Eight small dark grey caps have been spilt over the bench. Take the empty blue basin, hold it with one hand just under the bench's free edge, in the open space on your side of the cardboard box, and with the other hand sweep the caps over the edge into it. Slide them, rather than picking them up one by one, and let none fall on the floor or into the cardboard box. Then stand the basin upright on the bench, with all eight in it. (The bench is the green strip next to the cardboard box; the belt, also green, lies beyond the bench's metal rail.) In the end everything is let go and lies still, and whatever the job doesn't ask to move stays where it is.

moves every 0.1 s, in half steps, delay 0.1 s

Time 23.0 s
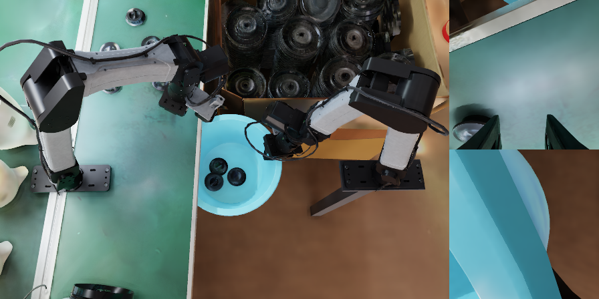C573 R528752328463592488589539524017 L465716356482598511456502410035

L416500633502594513500
L423510616502588515500
L443518581500576515500
L457522558498564514500
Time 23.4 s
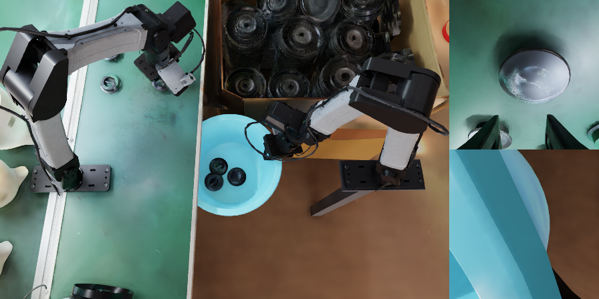C573 R528752328463592488589539524017 L452717380488597521427505432035

L473520525496544513500
L486518506494530511500
L493518496494518511500
L493516496495512509500
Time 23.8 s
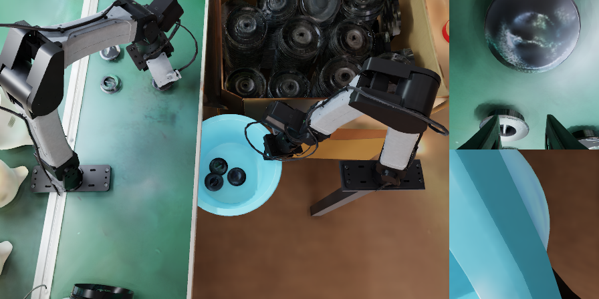C573 R528752328463592488589539524017 L449717386489597524415504447035

L493516496498508508500
L495516496498506508500
L495516496496504507500
L497512497496502505500
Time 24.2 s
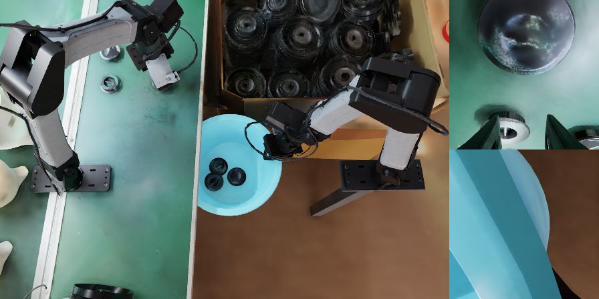C573 R528752328463592488589539524017 L448718386489597523413502450035

L499506497
hold
hold
hold
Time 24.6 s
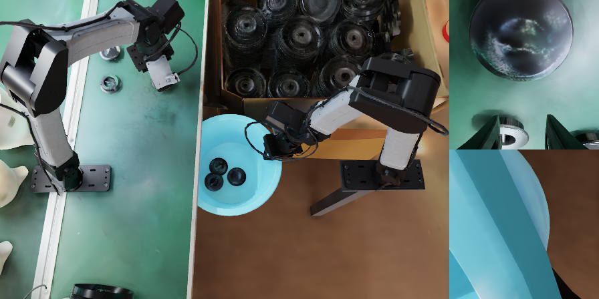C573 R528752328463592488589539524017 L448720386488597522413500451035

L503512499
L503528497
L503536490
L502536486
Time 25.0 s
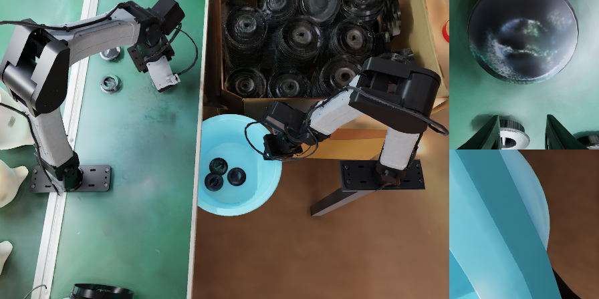C573 R528752328463592488589539524017 L448722386487597522413500451035

L509528480
L514520477
L518514470
L520508469
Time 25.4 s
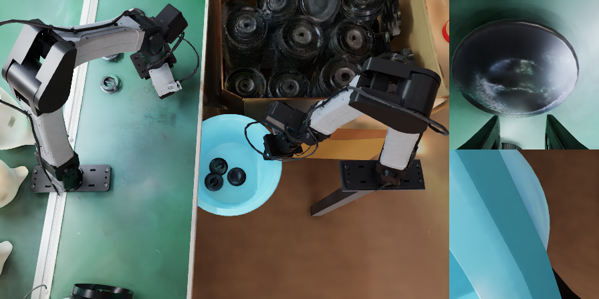C573 R528752328463592488589539524017 L449726384487597522412499452035

L529504455
L535500442
L549498417503496497500
L557494400502494494500
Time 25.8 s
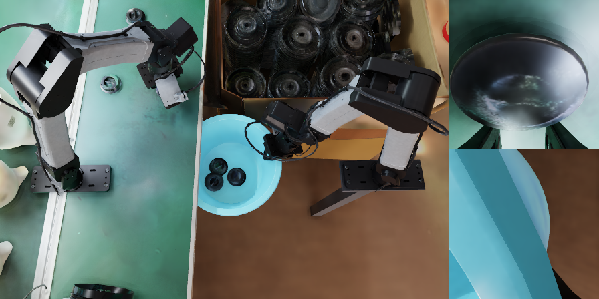C573 R528752328463592488589539524017 L452727377485596522412497453035

L565496386501492492500
L563496381498490493500
L561494381498488493500
L561496381496486492500
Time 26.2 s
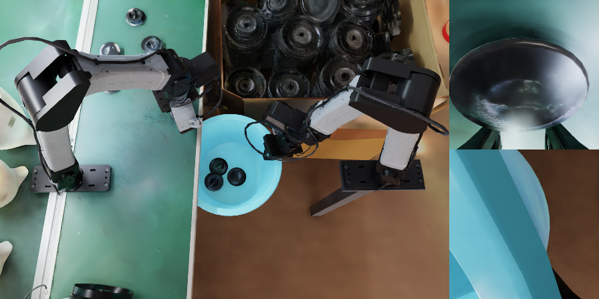C573 R528752328463592488589539524017 L464727359485596525410498456035

L562496383497486491500
L567496387497484491500
L573496387497484491500
L576498386497486491500
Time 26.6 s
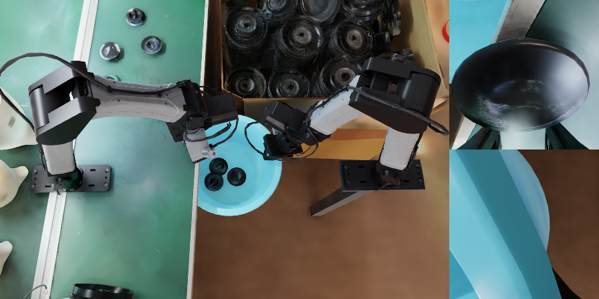C573 R528752328463592488589539524017 L472727342485595526410498456035

L567496395495486490500
L559492407495486490500
L535460442496484492500
L520430469496486492500
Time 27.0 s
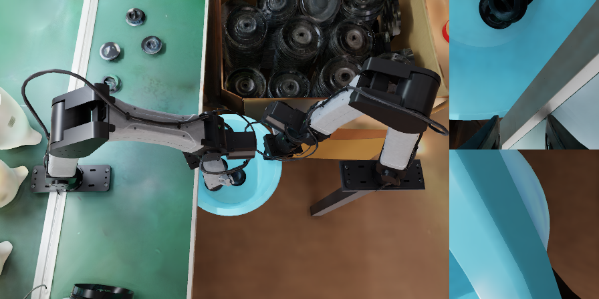C573 R528752328463592488589539524017 L482726324486595526410499455035

L486430510497484491500
L459440537495482488500
L415454570495478488500
L384470589496478492500
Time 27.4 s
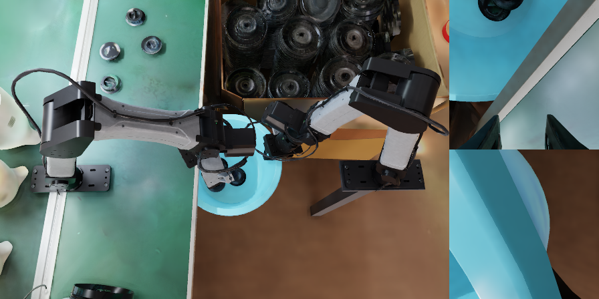C573 R528752328463592488589539524017 L478719326484595525414499449035

L371482596495480494500
L375486597498484493500
L375488597498486493500
L375488597499488496500
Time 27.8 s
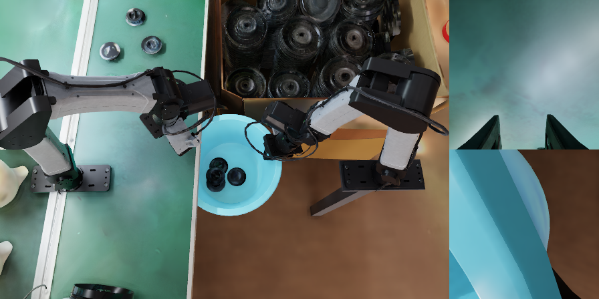C573 R528752328463592488589539524017 L458717341481596521422499437035

L374490599499490496500
L374492599499492497500
L373492598499492497500
L373492598501494498500
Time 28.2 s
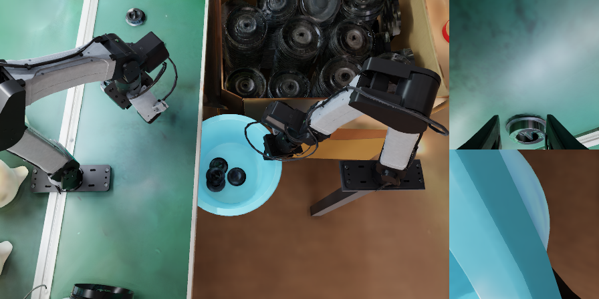C573 R528752328463592488589539524017 L435717359480596517433499426035

L386498588501496498500
L399504579501500498500
L430514564499502497500
L452516554501504498500
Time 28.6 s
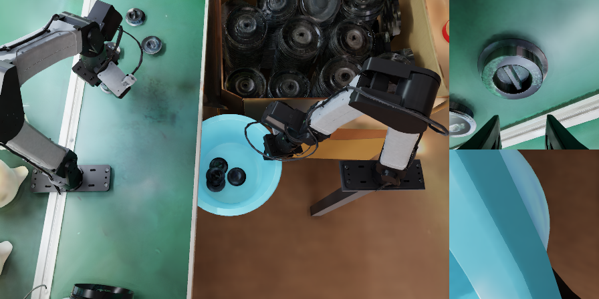C573 R528752328463592488589539524017 L413718375477596515441499419035

L480506536501506496500
L497496522504504495500
L507490519504504493500
L507488517506502494500
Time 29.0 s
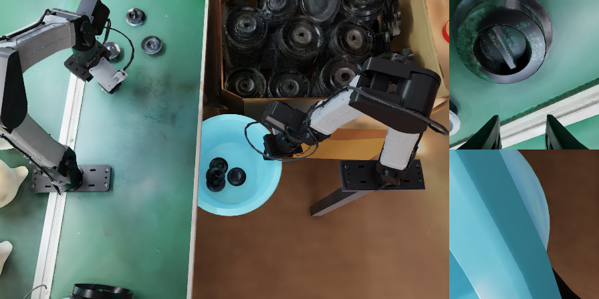C573 R528751328463592488589539524017 L406721379476596513441496420035

L507488517506500494500
L509488518506500494500
L508490513504500493500
L506494508
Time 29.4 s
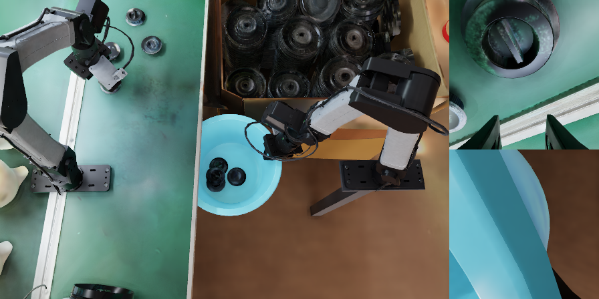C573 R528751328463592488589539524017 L406720380477596514440497420035

L503496503
hold
hold
hold
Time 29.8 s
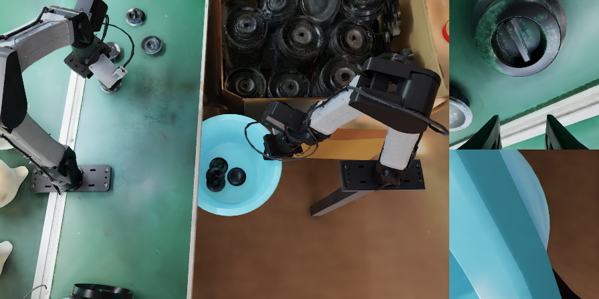C573 R528751328463592488589539524017 L407720381479597515440499420035

hold
L503512499
L505526497
L506536487
L505546472492498504500
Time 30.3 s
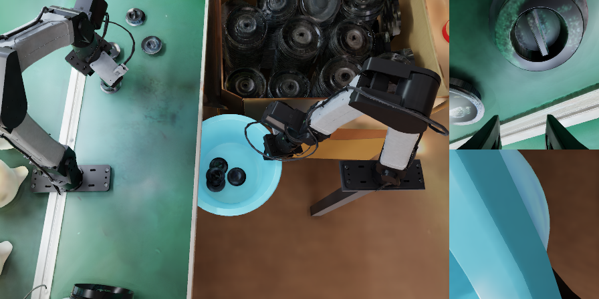C573 R528751328463592488589539524017 L408720384480596519440504420035

L510546463490498505500
L516542461490498505500
L522534457491498503500
L522528457492496504500
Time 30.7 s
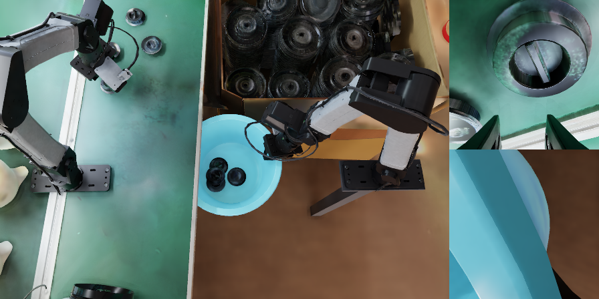C573 R528751328463592488589539524017 L410724382481596519439504421035

L536524446492498504500
L549518438494498505500
L569514421494496505500
L580510412496492505500
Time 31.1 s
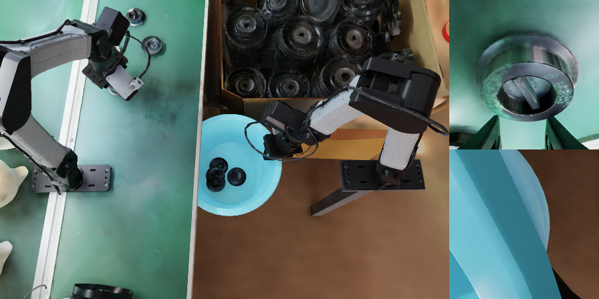C573 R528751328463592488589539524017 L419726376482597518437503423035

L585508405498490506500
L582508406501486504500
L579508410501484504500
L580508412501484504500
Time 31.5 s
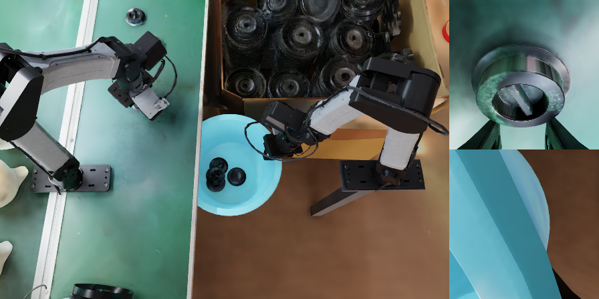C573 R528751328463592488589539524017 L437726362483597517434502425035

L585508418503484505500
L588508421503484505500
L588508421503484505500
L588508421501484504500
